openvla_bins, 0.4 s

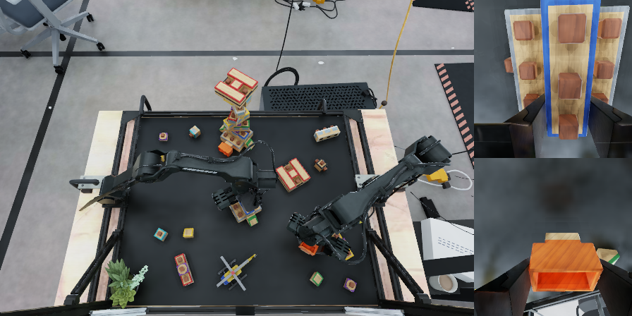R 231 284 898, -18 66 73, 85 48 -22, 52. L 11 132 993, -1 41 91, -88 43 -20, 31. Camera 1010, 0 -41 -91

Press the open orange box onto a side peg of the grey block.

128 128 128 128 128 128 34 130 126 129 129 150 177 0
